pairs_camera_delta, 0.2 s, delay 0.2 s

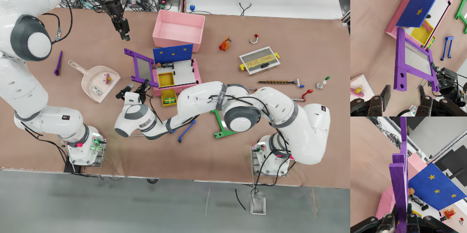R -158 -189 1030, 21 -74 63, 70 -34 -63, 13. L -254 -402 956, 20 76 62, 62 39 -68, 44. Camera 1090, 1 -32 -95

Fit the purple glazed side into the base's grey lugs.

R: position x=+0 y=+1 z=+3 rotation rx=-1.0 ry=+0.6 rz=+0.3 grip=-12 | L: position x=+0 y=+0 z=+0 grip=+1
